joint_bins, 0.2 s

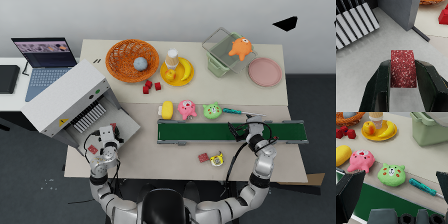R joints -29 -67 -27 4 39 57 46, 351 -293 226, 84 34 -43, 38 -93 -1, 82. L joints -32 45 19 -24 -98 75 66, 338 239 146, 85 14 -50, 16 -99 0, 26. Camera 79 -5 1034, 36 0 -93, 0 -100 0

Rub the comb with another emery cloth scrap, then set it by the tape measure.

128 128 128 128 128 128 128 255 127 134 113 122 134 124 101 0
